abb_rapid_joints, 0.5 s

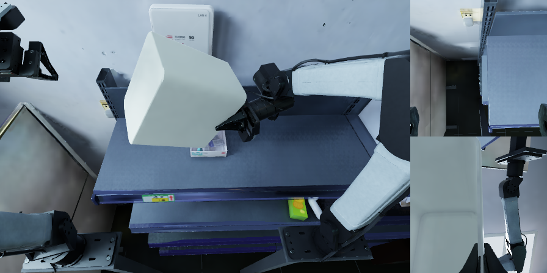R joints 18 101 64 -44 -74 95, 254 -54 167, -26 93 -26, -95 -29 -8, 4. L joints 13 77 98 -84 7 11, 277 352 311, 48 -2 -88, -1 -100 2, 98. Camera -83 2 564, 61 -3 -79, -3 -100 1
T_ROB_R: MoveAbsJ [18.4,100.6,64.5,-43.9,-74.4,95.4], vmax, fine, tool0;
T_ROB_R: g_MoveTo 4.0;
T_ROB_L: MoveAbsJ [12.6,77.0,98.5,-83.6,7.0,11.1], vmax, fine, tool0;
T_ROB_L: g_MoveTo 98.2;

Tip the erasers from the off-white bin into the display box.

T_ROB_R: MoveAbsJ [15.1,103.3,58.9,-42.3,-82.5,91.6], vmax, fine, tool0;
T_ROB_R: g_MoveTo 0.0;
